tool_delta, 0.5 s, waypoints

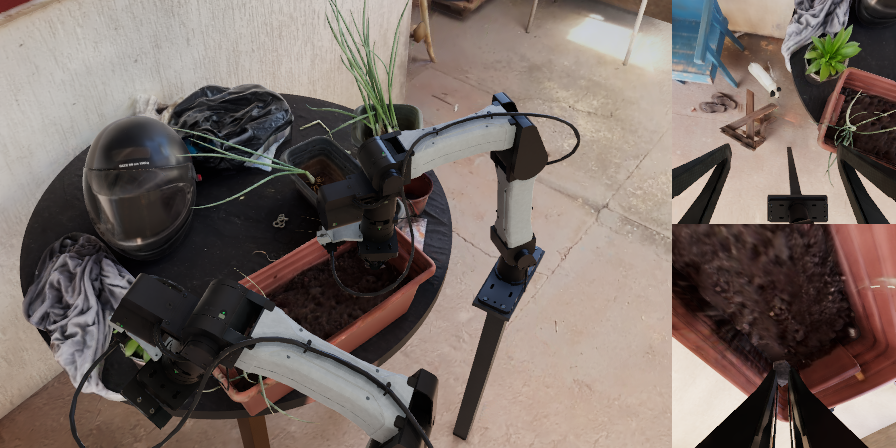R 67 909 753, 0 100 4, -5 -4 100, 13. L -224 780 443, -40 88 25, 53 1 85, 98. Camera 1090, 0 73 68, 100 0 0

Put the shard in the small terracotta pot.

R446613455484523492496 L500500500500500500500
